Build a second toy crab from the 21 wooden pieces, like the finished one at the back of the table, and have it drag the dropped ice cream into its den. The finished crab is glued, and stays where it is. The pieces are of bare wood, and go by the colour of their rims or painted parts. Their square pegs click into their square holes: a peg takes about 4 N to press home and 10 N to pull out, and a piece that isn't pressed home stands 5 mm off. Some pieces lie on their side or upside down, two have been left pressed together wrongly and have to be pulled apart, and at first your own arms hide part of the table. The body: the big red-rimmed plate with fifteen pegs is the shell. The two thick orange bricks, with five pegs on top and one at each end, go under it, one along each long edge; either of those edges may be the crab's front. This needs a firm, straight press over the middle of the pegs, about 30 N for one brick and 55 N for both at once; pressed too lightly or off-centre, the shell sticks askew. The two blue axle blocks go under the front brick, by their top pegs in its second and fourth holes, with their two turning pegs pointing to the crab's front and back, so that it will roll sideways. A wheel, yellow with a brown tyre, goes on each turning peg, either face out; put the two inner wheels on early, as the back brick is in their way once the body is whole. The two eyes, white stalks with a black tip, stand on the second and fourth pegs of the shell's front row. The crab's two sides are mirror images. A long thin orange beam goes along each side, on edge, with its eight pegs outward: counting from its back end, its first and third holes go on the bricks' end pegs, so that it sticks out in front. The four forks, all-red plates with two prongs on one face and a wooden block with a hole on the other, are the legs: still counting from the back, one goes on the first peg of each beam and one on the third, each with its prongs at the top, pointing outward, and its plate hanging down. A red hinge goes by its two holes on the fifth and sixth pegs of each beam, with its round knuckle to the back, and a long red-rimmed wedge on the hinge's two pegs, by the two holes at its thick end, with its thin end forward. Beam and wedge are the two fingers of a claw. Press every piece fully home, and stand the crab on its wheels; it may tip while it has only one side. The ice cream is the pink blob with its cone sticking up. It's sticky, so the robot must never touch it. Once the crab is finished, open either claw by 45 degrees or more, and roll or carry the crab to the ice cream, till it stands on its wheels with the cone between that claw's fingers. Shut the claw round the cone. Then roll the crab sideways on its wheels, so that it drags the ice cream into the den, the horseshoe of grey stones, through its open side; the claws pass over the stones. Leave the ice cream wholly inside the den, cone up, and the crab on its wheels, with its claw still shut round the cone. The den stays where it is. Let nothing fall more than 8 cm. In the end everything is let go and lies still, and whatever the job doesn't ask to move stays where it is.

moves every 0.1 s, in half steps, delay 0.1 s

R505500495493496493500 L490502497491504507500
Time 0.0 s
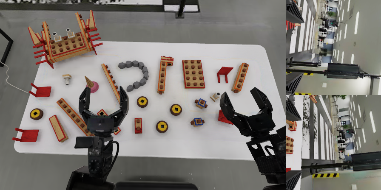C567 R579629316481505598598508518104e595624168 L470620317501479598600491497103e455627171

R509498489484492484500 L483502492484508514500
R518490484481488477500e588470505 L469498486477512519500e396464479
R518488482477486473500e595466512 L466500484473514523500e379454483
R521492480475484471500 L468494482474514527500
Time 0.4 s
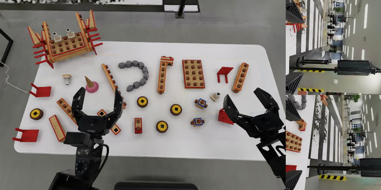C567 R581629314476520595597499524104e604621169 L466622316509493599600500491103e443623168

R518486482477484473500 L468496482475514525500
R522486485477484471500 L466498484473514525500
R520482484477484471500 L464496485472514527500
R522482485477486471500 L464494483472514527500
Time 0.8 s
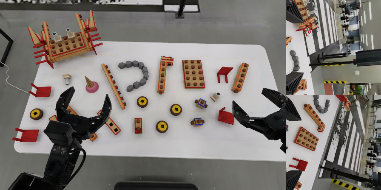C567 R584630309472543586592486537104e620615176 L459623313519516597597514479103e426614167

R520482486477486473500 L462494485475514525500
R520484486477484473500 L464494485475514525500
R522482489479484471500 L461496487474514527500
R522484489479486471500 L463492489474514527500
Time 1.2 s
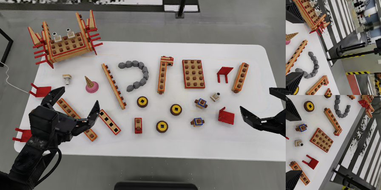C567 R588628305473563573583477550104e632606190 L452624309524540589590525465103e414606172

R516488486477484473500 L461492489475512525500
R518490486475484473500e550412581 L461490489475514525500
R520490486475486473500e547398576 L461492491475514525500
R526488487477486471500 L459494493475512525500
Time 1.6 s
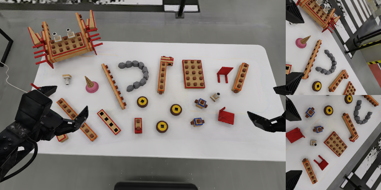C567 R591627301480580557572473564104e642591206 L446625305524561575580531449103e402596184

R524488487477484471500 L461494491475512525500
R526490485475486471500 L461494489475514525500e457406557
R526490487475486471500 L461498489473514525500e463400556
R526490487475486473500e493390554 L460504485470514527500
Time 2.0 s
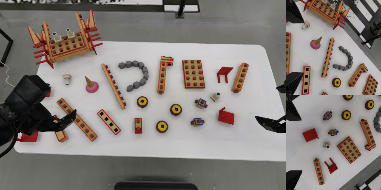C567 R595626297490591541560472575104e647570218 L438624302519578560569533435103e393581196

R528490483477488473500e490396547 L464502485473512525500
R528490487483492478500e490420531 L475500493484506514500
R523490493490496485500e494444517 L479502493486506512500
R514492500497500494500 L479506489484508514500
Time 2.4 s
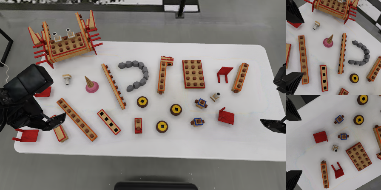C567 R597626295499595530551475582104e646557225 L432624300511589545559531425103e390567205

R504498500 L481502494486506512500
L483504492487504510500
L485502494489504511500
L485502494489506509500
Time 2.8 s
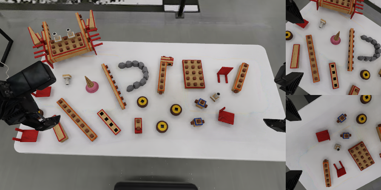C567 R599625295501596529551474582104e646554225 L429625298505593536553528420103e390561209

Re500484496 L485502494489506509500
Re500482496 L489504495491504507500
R504498502 L494502497496502503500
L498504498
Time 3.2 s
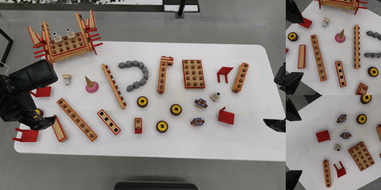C567 R599625295500596529551475582104e646552225 L426625297501595530548526416103e390558212

L498502498
hold
hold
hold
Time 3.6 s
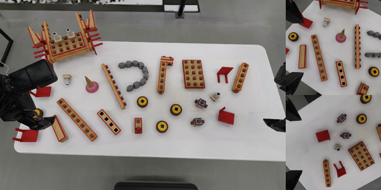C567 R599625295501596529551475582104e646552225 L426625297501596530548526416103e390558212

hold
hold
hold
hold
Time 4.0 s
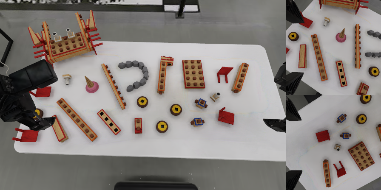C567 R599625295500596529551475582104e646552225 L426625297501596529548525416103e390557213

hold
L524518499496504501500
L549536496494508503500
L557540497494512503500
L536528501496508501500
L536528501496508501495
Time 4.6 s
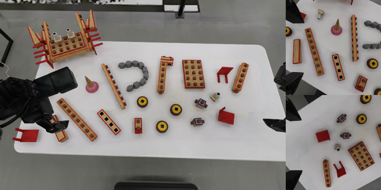C567 R598625295500596529551475582104e646552225 L435632296502597525543522413103e392551220

L550534500496510503495
L559540497494512503500
L540528499494508501500
L538530499494508501500
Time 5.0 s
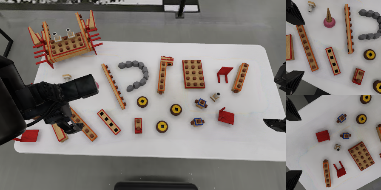C567 R598625295500596529551475582104e646552225 L445639295502598521537519409099e396547230

L550536500496510501500
L559544497494512503500
L540530499496510501500e532484548
L542530499496510501495e535488545
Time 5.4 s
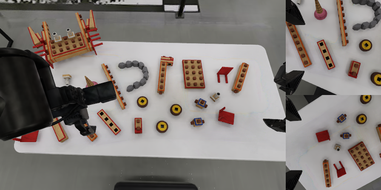C567 R598625295500596529551475582104e646552225 L455646295502598517531516406099e403545241

L546536500494510503495
L559542495492512503500
L540530499496508501500
L542530499496508501500
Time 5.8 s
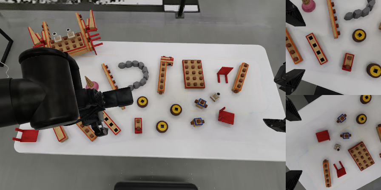C567 R598625295500596529551475582104e646552225 L464653294502599513524512404094e411544251

L552536501494510501500
L563542498494512501500
L543530497496508501500
L545530498496508501495
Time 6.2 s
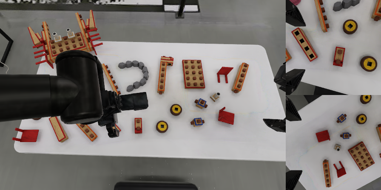C567 R598625295500596529551475582104e646552225 L474661294501600509517508402094e420547260

L554536501494510501495
L561542498494512501495
L542530499496508501500
L536524499496506500500
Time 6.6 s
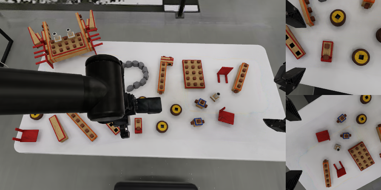C567 R598625295500596529551475582104e646552225 L483668293501600504510504401089e429551266

L534522500496506500500
L532522498496506501500
L526516501
L522512503500504500500
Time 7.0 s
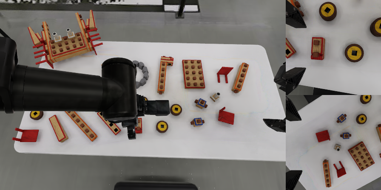C567 R598625295500596529551475582104e646552225 L489673292500600501506501400089e436554270

L518510500
L516508500498504500500
L516508500
L514508502
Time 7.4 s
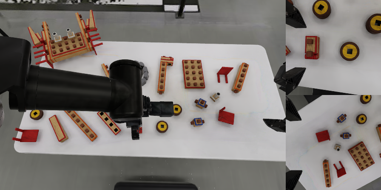C567 R598625295500596529551475582104e646552225 L493675292500600501504501400089e439556271

L514508500498502500500
L512504501
L506502503
hold
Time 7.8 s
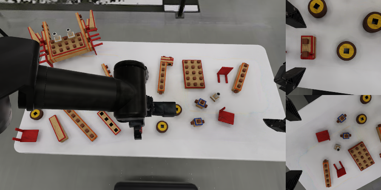C567 R598625295500596529551475582104e646552225 L495676292500600500503500400089e441557272

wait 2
L502516500502502502500
L502528500
L500526496
L500520500
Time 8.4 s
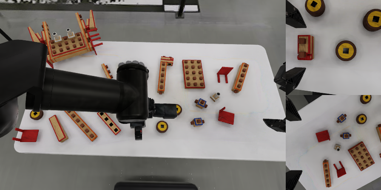C567 R598625295500596529551475582104e646552225 L495679292500600500502500400089e443559272

L502518502
L500518500
L498516500
L498516500
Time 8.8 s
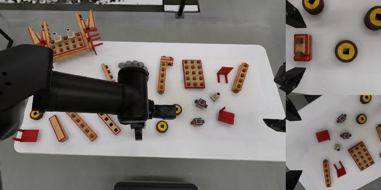C567 R598625295500596529551475582104e646552225 L495683292500600500502500400089e444561272

L498512500
L500510500
L500512500
L500508500500500500460
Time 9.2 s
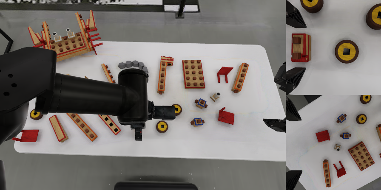C567 R598625295500596529551475582104e646552225 L495685292500600500502500400089e444563272

L500504500500500500460
L500500500500500500460
L500500500500500500460
L500500500500500500460
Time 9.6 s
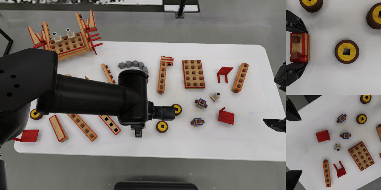C567 R598625295500596529551475582104e646552225 L495686293500600500502500400063e444563272

L500500500500500500460
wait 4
L469474504500492500490
L440450511500482500490
L425452523502478500490
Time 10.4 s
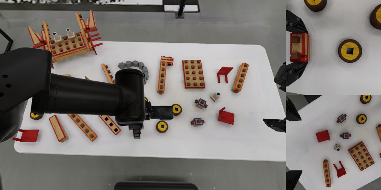C567 R598625295500596529551475582104e646552225 L491683292499600499506499400063e441562271

L433468520502480498490
L432476514500480500490
L451484508500486500490
L450486512502486500490
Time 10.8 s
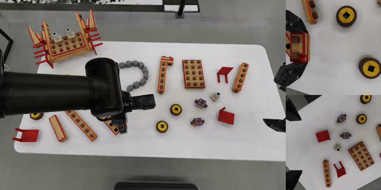C567 R598625295500596529551475582104e646552225 L477677296500600500520500402063e429557267

L440486511500482500490
L428482515500478500490
L448486514500484500490
L446492513502484500490
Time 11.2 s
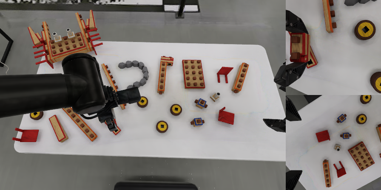C567 R598625295500596529551475582104e646552225 L466675297500600500532500405063e422555262

L438494514502482500490
L423494517500478500490
L450494514500484500490
L448498516502484500490
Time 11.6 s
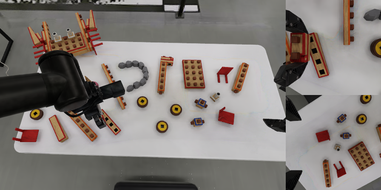C567 R598625295500596529551475582104e646552225 L454674300500600500544500410063e416555257

L438500514500480500490
L421500516500476500490
L446498513502484500490
L446498513502484500490
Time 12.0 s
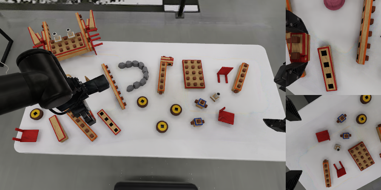C567 R598625295500596529551475582104e646552225 L442674302500600499555500416063e411555253

L442500515500482500490
L434500516500482500490
L448500514502486500490
L469500508502490500490
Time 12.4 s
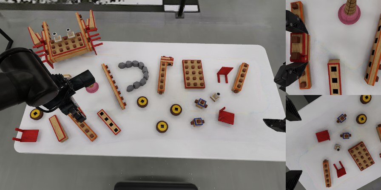C567 R598625295500596529551475582104e646552225 L431675304500600499564499423063e409556251

L477504507500492500490
L477508505500492500490
L475510503500492500490
L480508501
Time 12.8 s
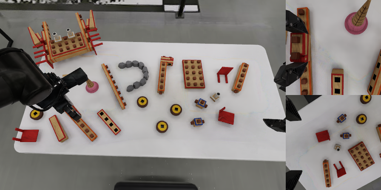C567 R598625295500596529551475582104e646552225 L426676306500600500568500427063e408556250

L482506500500494500490
L484506502
L484506502500496500490
L486504502500496500490
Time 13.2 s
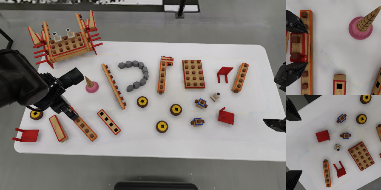C567 R598625295500596529551475582104e646552225 L422677306500600500570500429063e408557250

L486504500
L492504499
L496502500
hold
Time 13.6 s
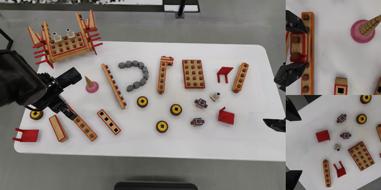C567 R598625295500596529551475582104e646552225 L420677306500600500571500430063e408558249

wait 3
L496502498500498500490
L495504495498496502490
L497506496
L500506500
L502506502
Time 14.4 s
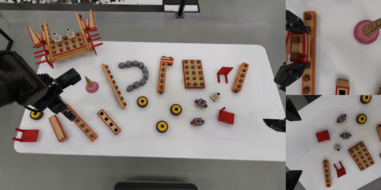C567 R598625295500596529551475582104e646552225 L419678305499600499573500431063e408558250

L502506502
L502506502
L502508500
L502510498
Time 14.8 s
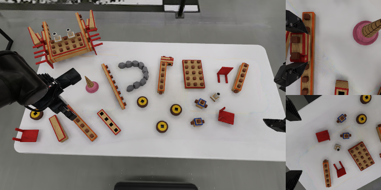C567 R598625295500596529551475582104e646552225 L419679306499600499573500431063e408559250

L502512498
L501512494
L500500500
L500500500
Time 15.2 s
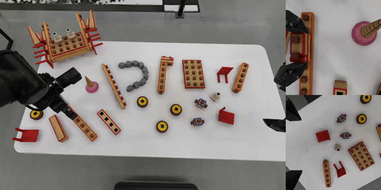C567 R598625295500596529551475582104e646552225 L420679307499600500573500431064e408559250

L499492494
L499492494
L498494500
L500496502
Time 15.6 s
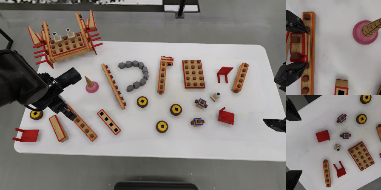C567 R598625295500596529551475582104e646552225 L420678306499600499573500431064e408558250

L500496502
hold
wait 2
L500500496502502500490
L499498490
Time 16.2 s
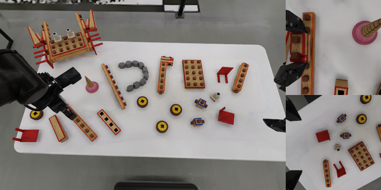C567 R598625295500596529551475582104e646552225 L420678306499600499572500431064e408558250

L501500488
L500502496
L500506498
L500506500
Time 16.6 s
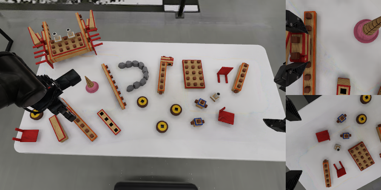C567 R598625295500596529551475582104e646552225 L420678305499600500572501431064e407558249

L500508498
L502508500
L502510500
L502506500
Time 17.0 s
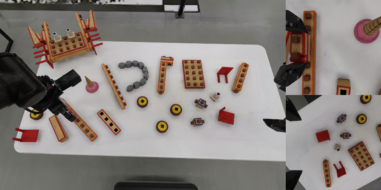C567 R598625295500596529551475582104e646552225 L419679305499600500572501431064e407558249

L502506500
L502506498
L502506496
L502506496
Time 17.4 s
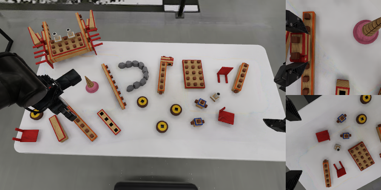C567 R598625295500596529551475582104e646552225 L419679306499600500572501431064e407558249

L502504496
L502504496
L502506496
L500506496
L502506496
L502506496
L502504496
L502504496
L504498499
L506490501
L506494501
L506500503
L504506500
L504508500
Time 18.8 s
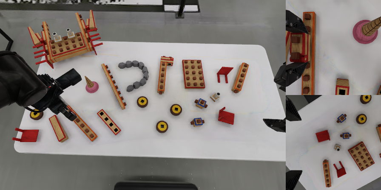C567 R598625295500596529551475582104e646552225 L420678306499600500572501431064e407558249

L502508502
L504508502
L504506502
L502504498
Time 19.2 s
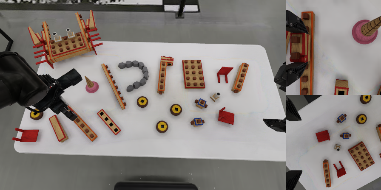C567 R598625295500596529551475582104e646552225 L420679306499600500572501431064e408559250

hold
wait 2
L502494496
L503486492
L500490496
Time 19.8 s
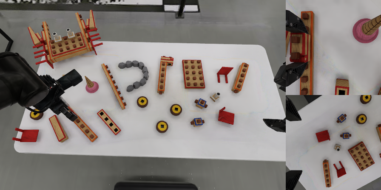C567 R598625295500596529551475582104e646552225 L420679305499600500572500431064e408559250

L500498502
L500504502
L500506502
L500506502
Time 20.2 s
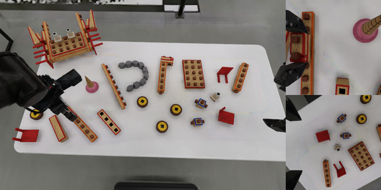C567 R598625295500596529551475582104e646552225 L420679305499600500572501431064e407558249

L500506502
L500504502
hold
hold
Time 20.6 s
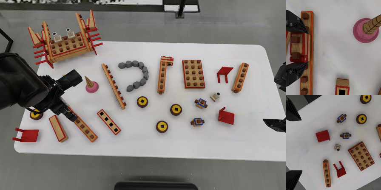C567 R598625295500596529551475582104e646552225 L420680305499600500572501431064e408559250

hold
L502490500
L502480500
L502482502
L502488502
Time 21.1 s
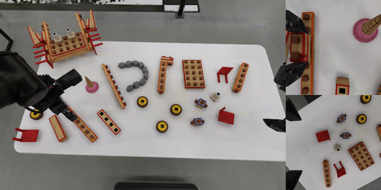C567 R598625295500596529551475582104e646552225 L420678305499600500572501431064e407558249

L500494498
L500496500
hold
hold
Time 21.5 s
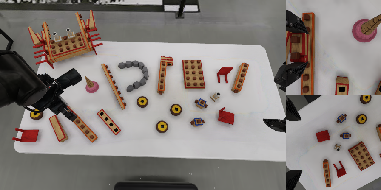C567 R598625295500596529551475582104e646552225 L421677305499600500572501430064e407558249

L498504500
L498510498
L498510498
L499508496
L498508500
L498510500
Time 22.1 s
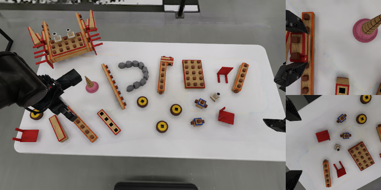C567 R598625295500596529551475582104e646552225 L420678305499600500572501431064e407558249

L500508500
L500508500
L500508500
L500506500
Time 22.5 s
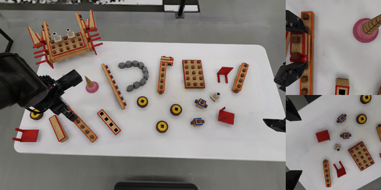C567 R598625295500596529551475582104e646552225 L420680305499600500572501431064e408559249

hold
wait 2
L500506498
L500508498
L499512494
